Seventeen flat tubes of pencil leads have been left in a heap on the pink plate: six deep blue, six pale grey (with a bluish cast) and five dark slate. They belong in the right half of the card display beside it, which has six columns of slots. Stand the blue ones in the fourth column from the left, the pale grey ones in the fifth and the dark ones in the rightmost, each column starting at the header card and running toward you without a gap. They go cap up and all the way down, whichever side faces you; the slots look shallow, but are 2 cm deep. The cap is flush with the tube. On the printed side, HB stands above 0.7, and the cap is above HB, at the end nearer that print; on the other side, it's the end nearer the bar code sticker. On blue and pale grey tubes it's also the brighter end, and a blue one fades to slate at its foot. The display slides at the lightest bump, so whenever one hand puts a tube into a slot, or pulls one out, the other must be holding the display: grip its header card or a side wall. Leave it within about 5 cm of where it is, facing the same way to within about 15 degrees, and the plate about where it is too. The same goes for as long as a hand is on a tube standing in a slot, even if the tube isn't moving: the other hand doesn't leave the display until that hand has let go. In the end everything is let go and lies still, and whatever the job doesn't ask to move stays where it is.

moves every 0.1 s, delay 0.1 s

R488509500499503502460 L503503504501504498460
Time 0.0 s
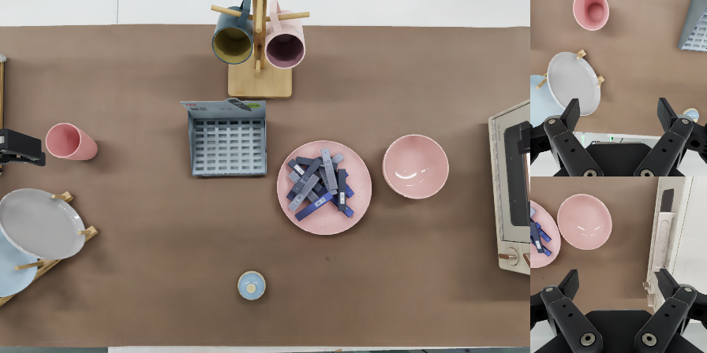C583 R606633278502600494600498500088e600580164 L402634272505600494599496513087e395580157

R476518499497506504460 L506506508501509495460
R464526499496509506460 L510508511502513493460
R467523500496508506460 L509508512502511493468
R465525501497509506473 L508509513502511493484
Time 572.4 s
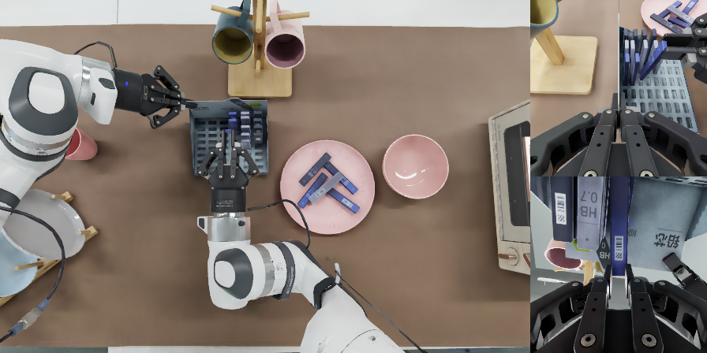C583 R479681299501497600401513501018e555605183 L459682313577564502502501400003e395601199

L497504499
L497504499
R501498500 L497504499
R501498500 L497504499
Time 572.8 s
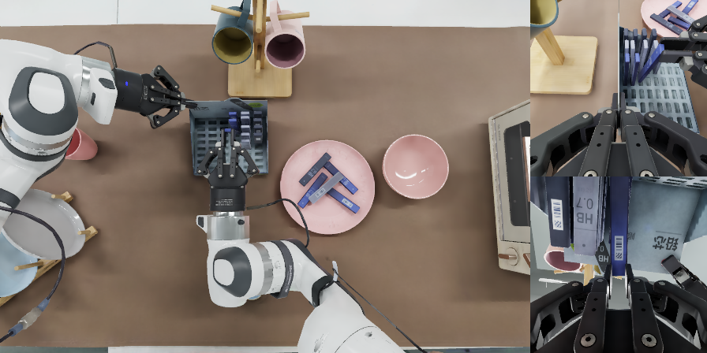C583 R479682299501497600401512501018e554606184 L459682313577564502502501400003e395601199

L497504499
L497504499
L497504499
L497504499
L497504499
L497504499
L497504499
L497504499
L497504499
L497504499
L497504499
R502502499 L497504499
R503505498 L497504499
R503508498 L497504499
R503511498 L497504499
R502510498 L497504499
R502509499 L497504499
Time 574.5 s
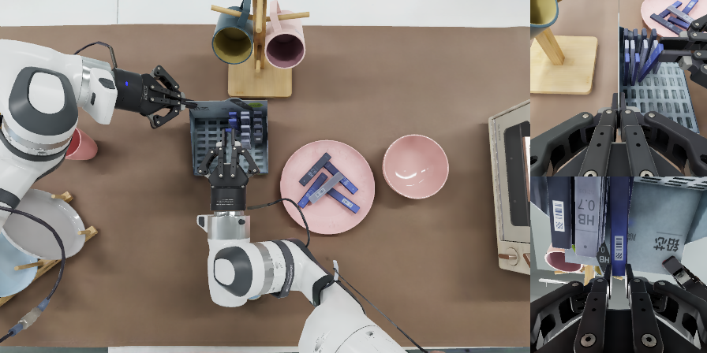C583 R479682299501497600401512501018e554606184 L459682313577564502502501400003e395601199

R502507499 L497504499
R501506499 L497504499
R501506497 L497504499
R501505495 L497504499
R501503493 L497504499
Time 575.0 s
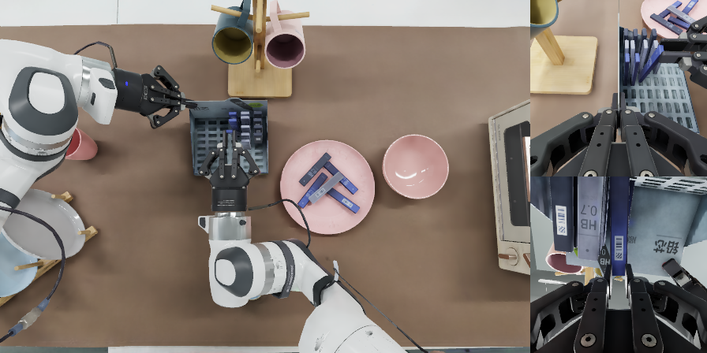C583 R479683299501498600401512501018e554606184 L459682313577564502502501400003e395601199

R500502491 L497504499
R499502492501500501490 L497504499
R497502492500499503490 L497504499
R496502494500499505490 L497504499
R495503495500499506490 L497504499
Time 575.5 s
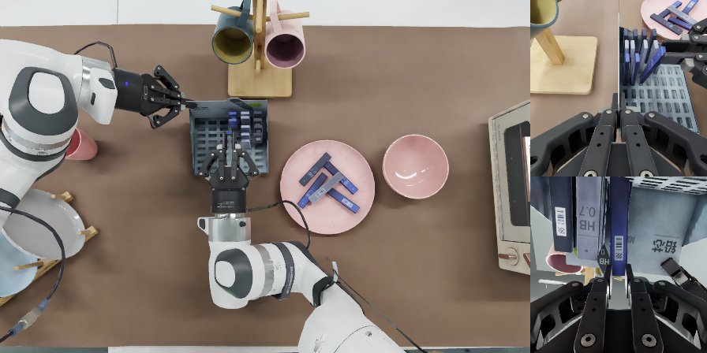C583 R479683298501497600401511501018e554606184 L459682313577564502502501400003e395601199

R497503496500499505490 L497504499
R498503496500499504490 L497504499
R501503497500499503490 L497504499
R503504497 L497504499
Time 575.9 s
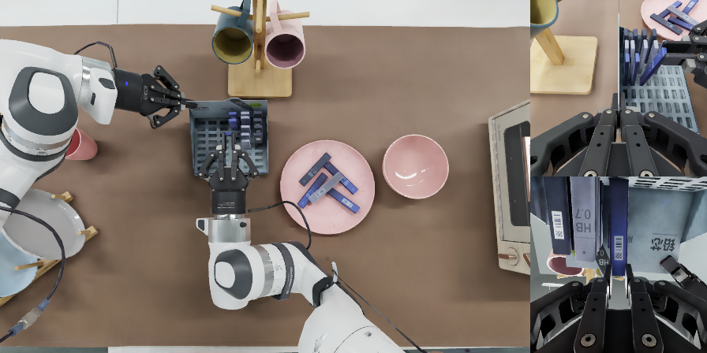C583 R479684298500498600400506500018e554606184 L459682313577564502502501400003e395601199

R506504498 L497504499
R506503498 L497504499
R506502499 L497504499
R505500499499500501490 L497504499
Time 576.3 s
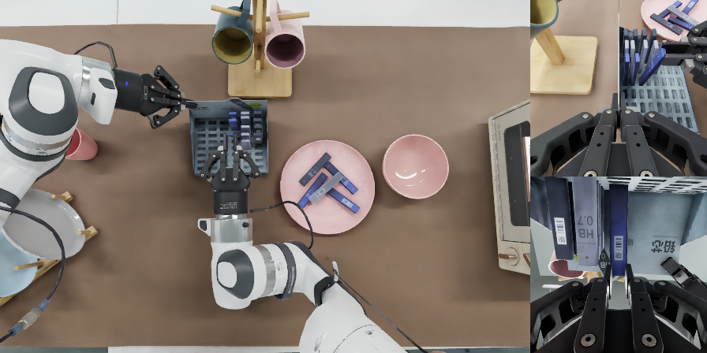C583 R480685297499498600400505500018e554606184 L459682313577564502502501400003e395601199

R505499500 L497504499
R505499501 L497504499
R505499501 L497504499
R505499501 L497504499
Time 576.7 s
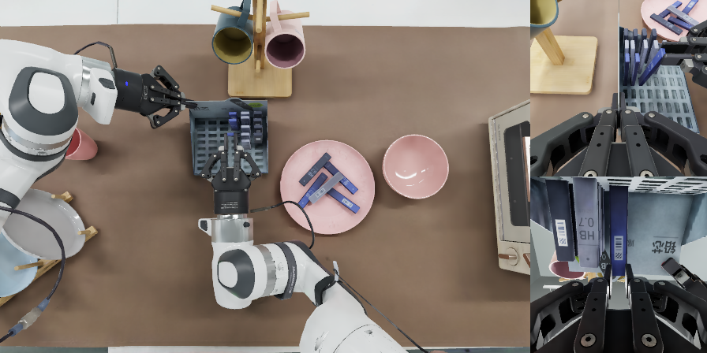C583 R480685298499498600400504500018e554605184 L459682313577564502502501400003e395601199

R505499501 L497504499
R505499500 L497504499
R504498500 L497504499
R504498500 L497504499
R504498500 L497504499
R504498499 L497504499
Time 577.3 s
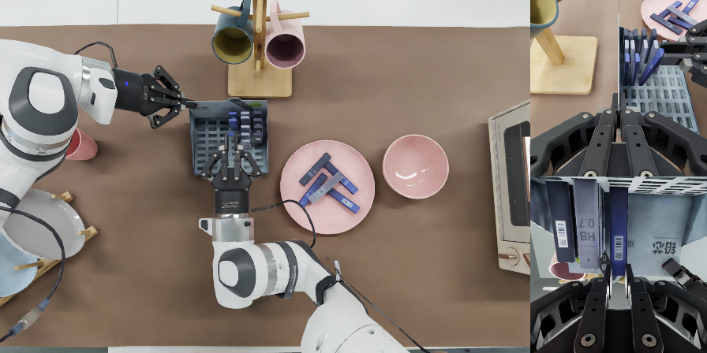C583 R480685298499499600400503499018e555605184 L459682313577564502502501400003e395601199

R504498499 L497504499
R503498499 L497503499
R502499499 L497504499
R502499500 L496504499
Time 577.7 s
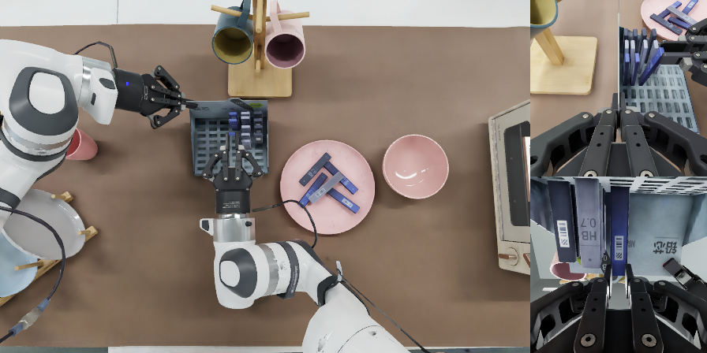C583 R481685298499499600400503499018e555605184 L460682313577564502502501400003e395601199

L496503499
L496503499
L496503499
L496504499
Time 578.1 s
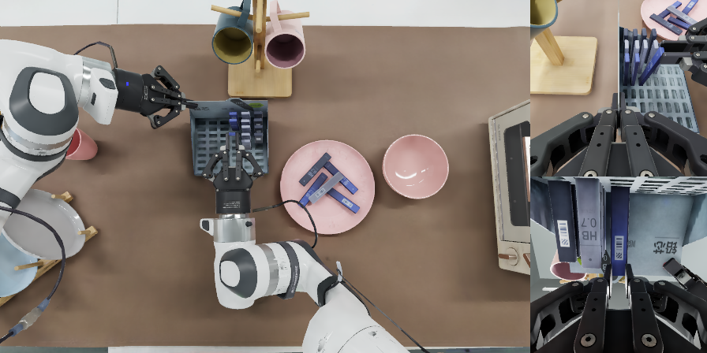C583 R481685298499499600400504499018e555605184 L460682313577564502502500400003e395601199

L496504499
L496503499
L496503499
L496503499
L496504499
R501499504495500501490 L496503499
R502499508491500501490 L496503499
R502501512486500501490 L496504499
R501503515483501501490 L496503500
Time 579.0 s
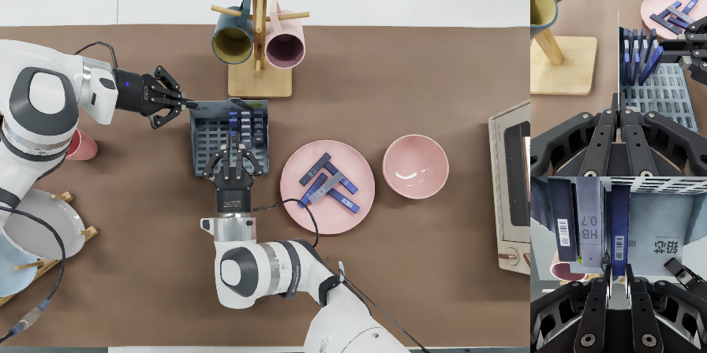C583 R481685298499501600400503498018e556604183 L460682313577564502502500400003e395601199

R500503513486501500514 L496503500
R498504510491501499514 L495504500
R497505507495500499514 L495504500
R494507504496500499509 L495503500
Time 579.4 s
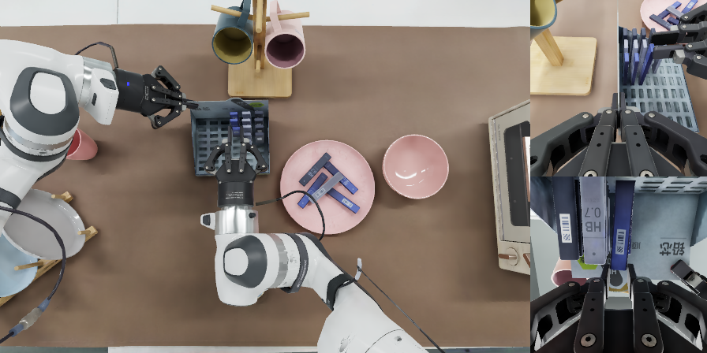C583 R483683301500511599400502499028e559601183 L460682313577563502502500400003e395601199

R490508502496499500500 L495503500
R488508500496499500500 L495504500
R487507500496499501500 L495503500
R489505501497499501500 L495503500
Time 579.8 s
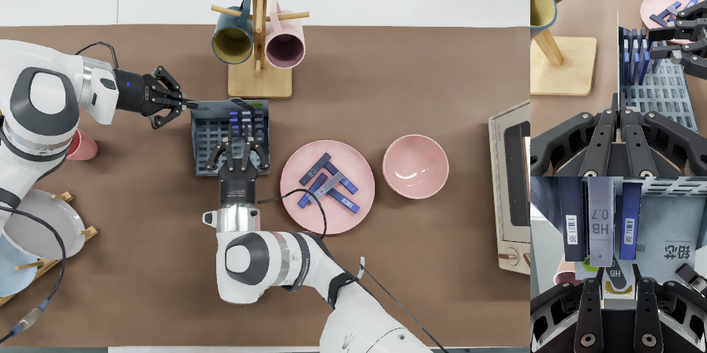C583 R484684301500513599400503500032e559601183 L460682313577563502502500400003e395601199

R492504503 L495503500
R496505504 L495503500
R498505504 L495503500
R499496492498500501500 L495503500
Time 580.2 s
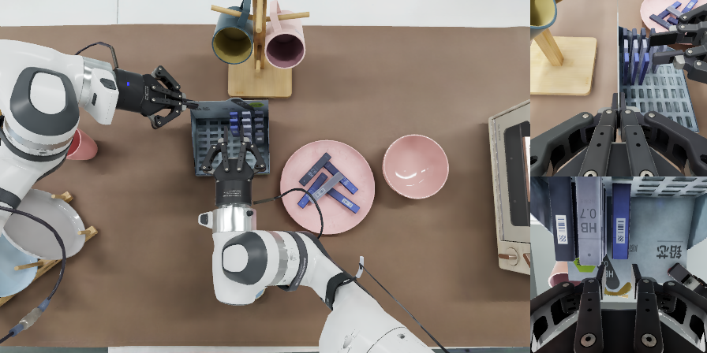C583 R482684301499515599400502499032e559601184 L460682313577563502502500400003e395601199

R499485479497500501500 L495503500
R502476471490501504500 L495503500
R508468466484502507500 L495503500
R519468467481504510500 L495503500
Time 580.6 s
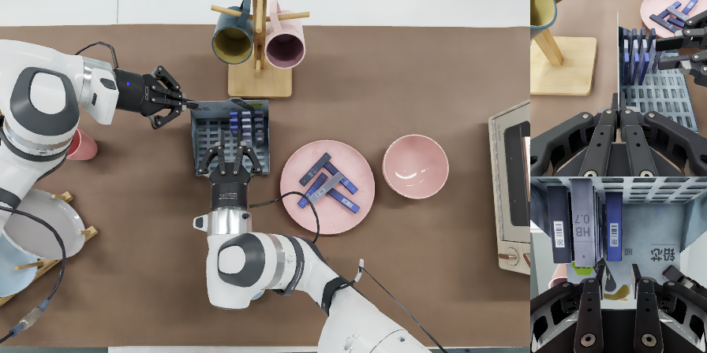C583 R479684298500522598400500500032e560600183 L460682313577563502502500400003e395601199

R531471468481505512500 L495503500
R540481468481507512500 L495503500
R545490467480508511500 L495503500
R547495466480509511500 L495503500
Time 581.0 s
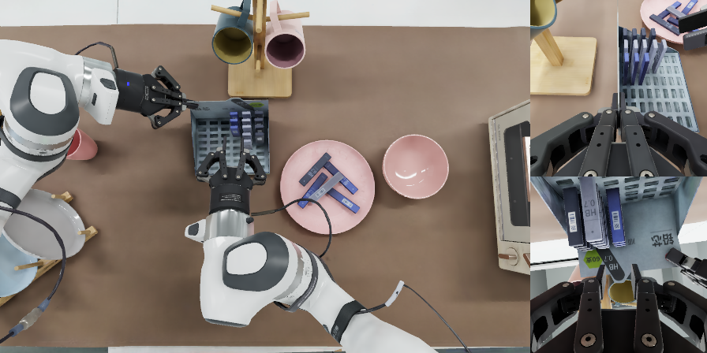C583 R483677292501543590401487508032e568593177 L460682313577563502502500400003e395601199

R547497465481510511500 L495503500
R548500465481511510500 L495503500
R549503465481512509500 L495503500
R549506465481513509500 L495503500
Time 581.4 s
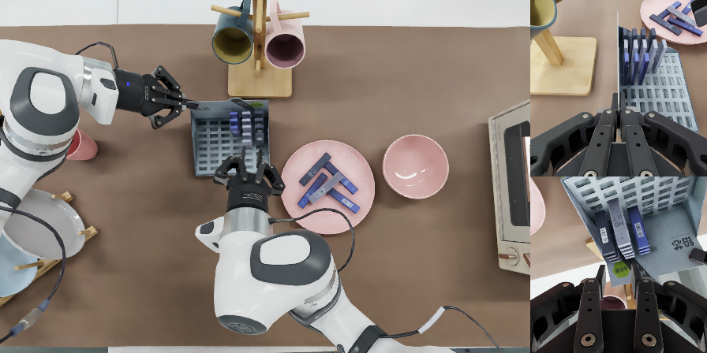C583 R492677286503562578405478522032e575587172 L460682313577563502502500400003e395601199

R549509465482514508500 L495503500
R549513464482515507500 L495503500
R548516463482516506500 L495503500
R548520463481517506500 L495503500
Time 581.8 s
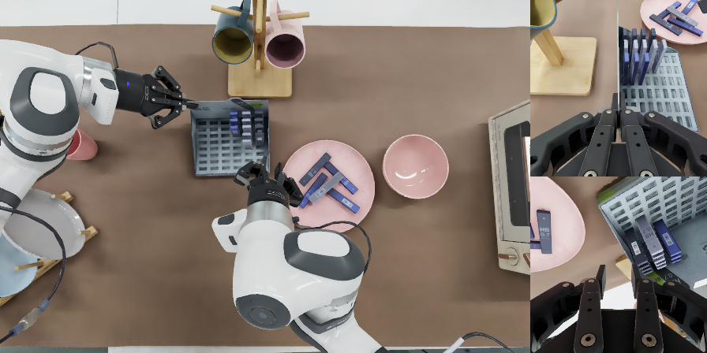C583 R502680280506578563412475540032e580584168 L460682313577563502502500400003e395601199

R549522464481517505500 L495503500
R551525464481518503500 L495503500
R551526464482519501500 L495503500
R550529463482519500500 L495503500
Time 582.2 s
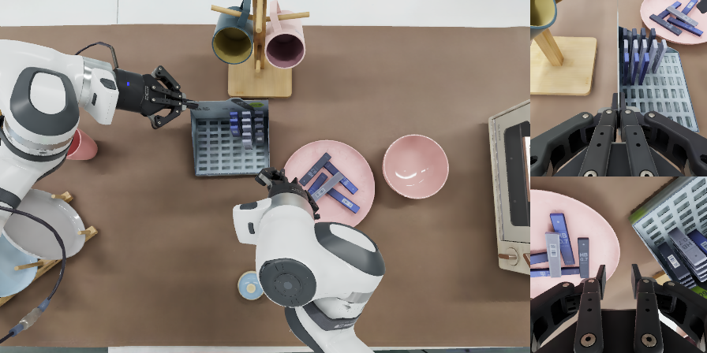C583 R511688273508589544422478558032e582583167 L460682313577563502502500400003e395601199

R548530464483518500500 L495503500
R539523470487513499500 L495503500
R532524476491510498500 L495503500
R526525479494507497500 L495503500
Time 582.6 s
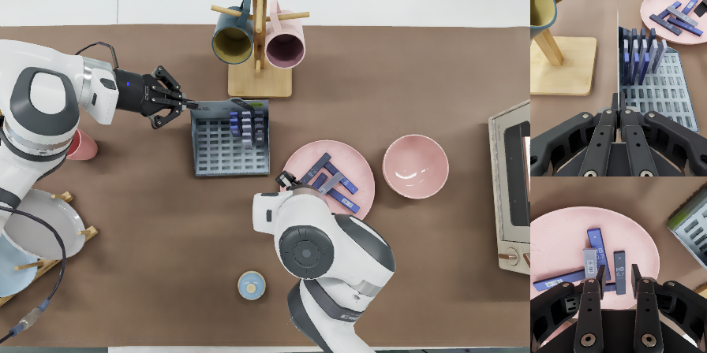C583 R520695268511595528432487572032e583583167 L460682313577563502502500400003e395601199

R522524481495506497500 L495503500
R518525484496505497500 L495503500
R516523488498505498500 L495503500
R514522490499504499500 L495503500
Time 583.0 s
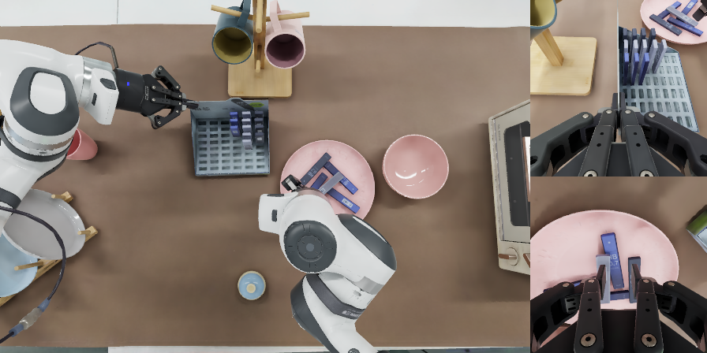C583 R523701265513596524433491574032e583583168 L460682313577564502502500400003e395601199

R513517491499504499500 L495503500
R513515491500504498500 L495503500
R513514491500505498500 L495503500
R513514491500505498500 L495503500
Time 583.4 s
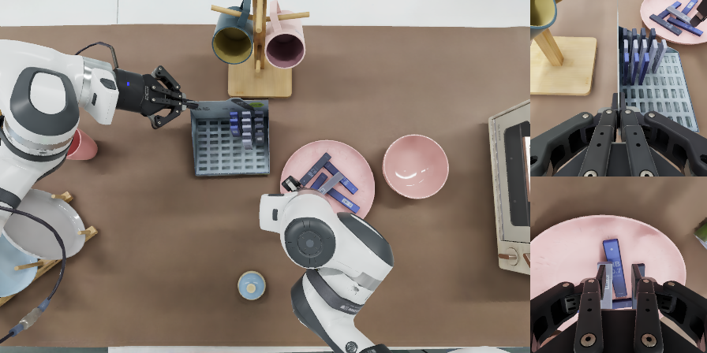C583 R523704265512597523433491574032e582584170 L460682313577564502502500400003e395601199

R513513492501504498500 L495503500
R513513492501504498500 L495503500
R513514492501504498500 L495503500
R514512492501504498500 L495503500
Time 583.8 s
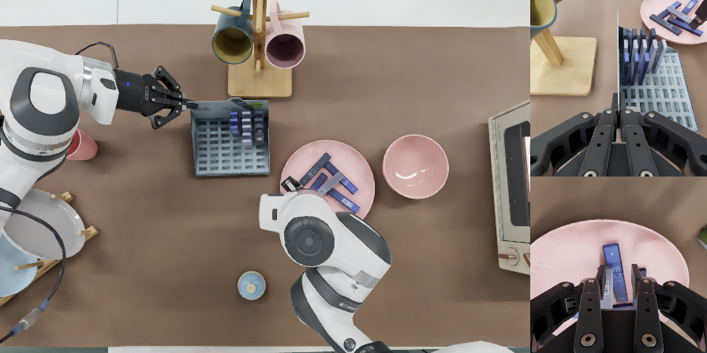C583 R523706265512597522433491574032e582585171 L460682313577564502502500400003e395601199

R514510492501504498500 L495503500
R514508493502504497500 L495503500
R514506493502504497500 L495503500
R514506493502504497500 L495503500
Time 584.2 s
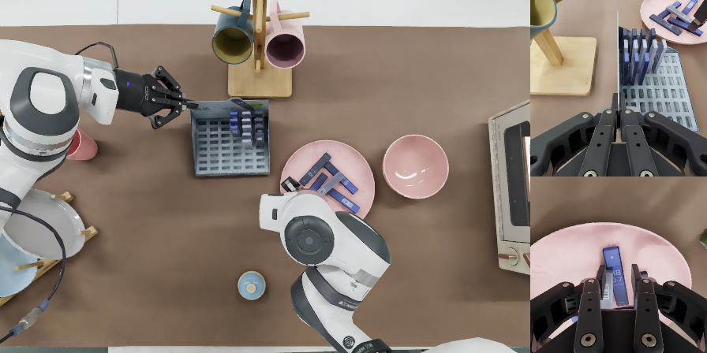C583 R523708264511597522434491574032e582585172 L460682313577564502502500400003e395601199

R514506493502503497500 L495503500
R513505493501503497500 L495503500
R509503494 L495503500
R505499496 L495503500
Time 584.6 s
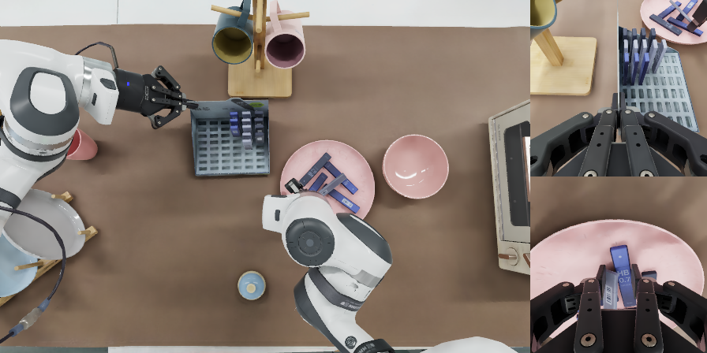C583 R525710264514597522435492576032e582585172 L460682313577564502502500400003e395601199

R503497496 L495503500
R503497496 L495503500
R503497497 L495503500
R503498497 L495503500
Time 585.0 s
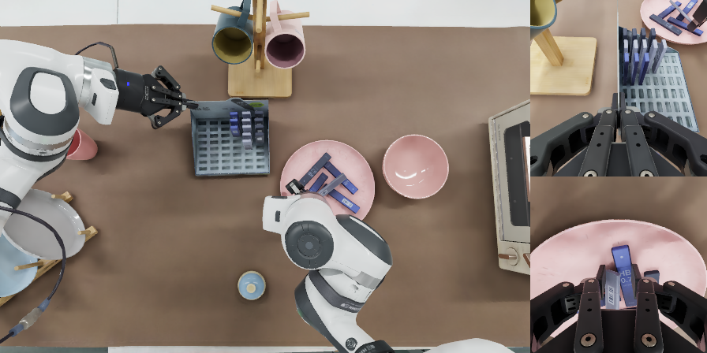C583 R526710263515596522436492576032e582585171 L460682313577564502502500400003e395601199

R502498498 L495503500
R501499499 L495503500
L495503500
L495503500
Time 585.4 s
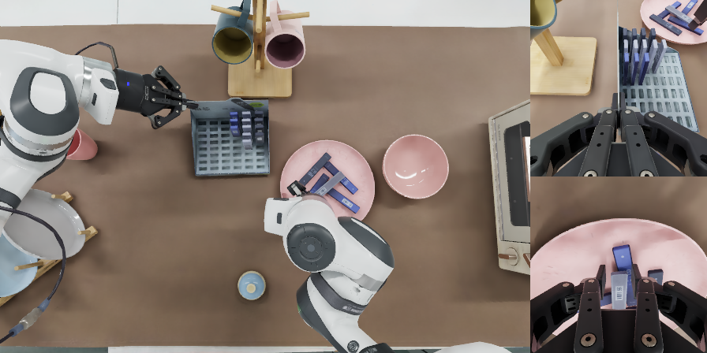C583 R526710262515596522436492576032e582585170 L460682313577564502502500400003e395601199

L495503500
L495503500
L495503500
L495503500
L495503500
L495503500
L495503500
R499499501500500500469 L495503500
R499499501500500500469 L495503500
R499499501500500500469 L495503500
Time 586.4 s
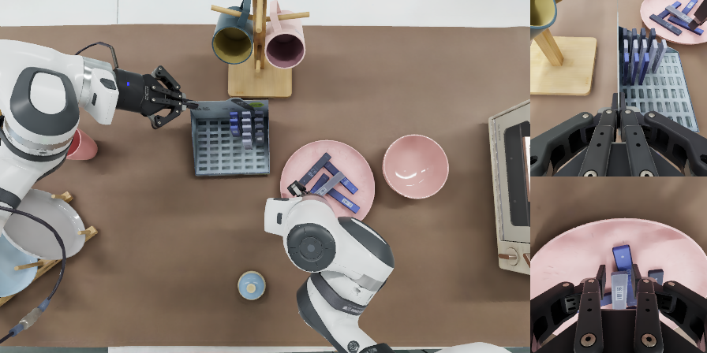C583 R526709262515596522436492576025e582584170 L460682313577564502502500400003e395601199

R499500500500500500483 L495503500
R499500500500500500483 L495503500
R498500501500500500483 L495503500
L495503500
L495503500
L495503500
L495503500
R499491500 L495503500
R500481500 L495503500
R497466500502502501490 L495503500
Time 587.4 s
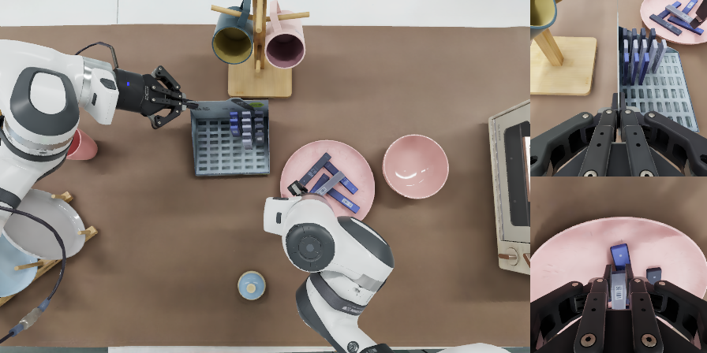C583 R526708263515596522436492577018e582584170 L460682313577564502502500400003e395601199

R494455498505505502490 L495503500
R489458495509510504490 L495503500
R486465492512515505490 L495503500
R485476492515518506490 L495503500
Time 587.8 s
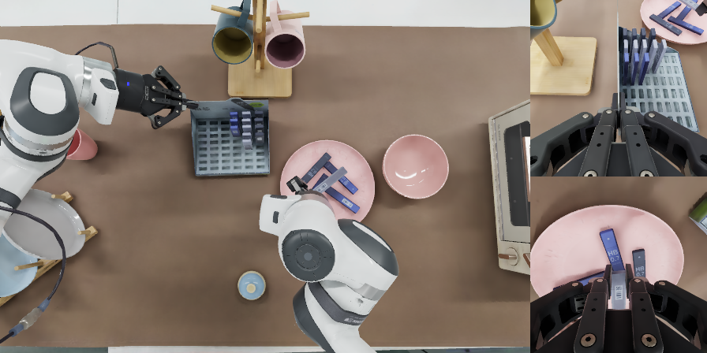C583 R524697264515595528441486580018e584582165 L460682313577564502502500400003e395601199

R486484493516519506490 L495503500
R487490494516519507490 L495503500
R488492494517518508490 L495503500
R488491494517517509490 L495503500
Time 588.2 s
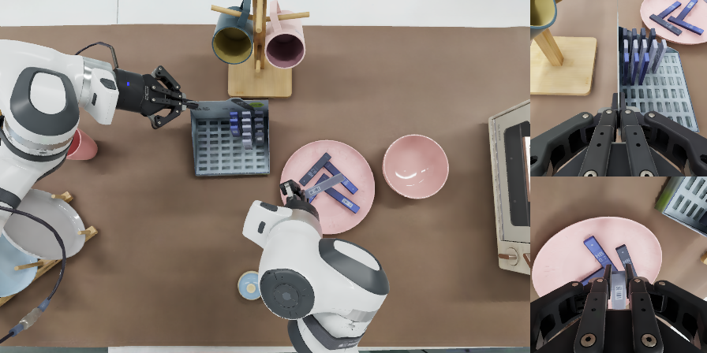C583 R518691264517590540459469586018e584581162 L460682313577564502502500400003e395601199

R487491494517517510490 L495503500
R487490493517516511490 L495503500
R487490493517516511490 L495503500
R487490493517516512490 L495503500
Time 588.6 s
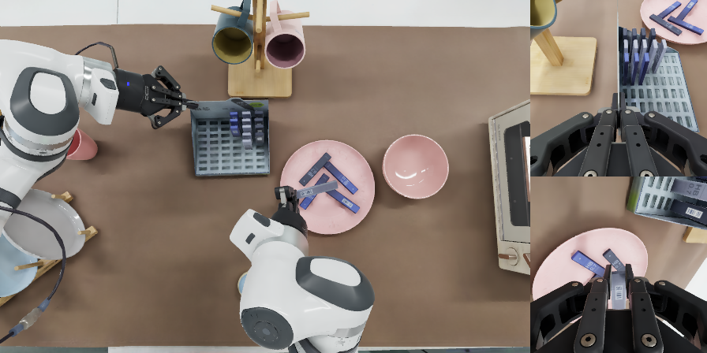C583 R512687264517583553480450584018e583581161 L460682313577564502502500400003e395601199

R488490492517516512490 L495503500
R487490493517515513490 L495503500
R487490494517514513490 L495503500
R486490495517513513490 L495503500
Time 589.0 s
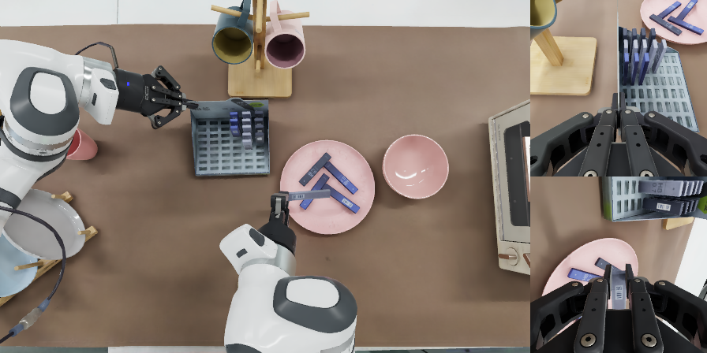C583 R507684263517574565501434575018e582581160 L460682313577564502502500400003e395601199

R485491495517513514490 L495503500
R484492496517513515490 L495503500
R482493496516512515490 L495503500
R481494498516511515490 L495503500
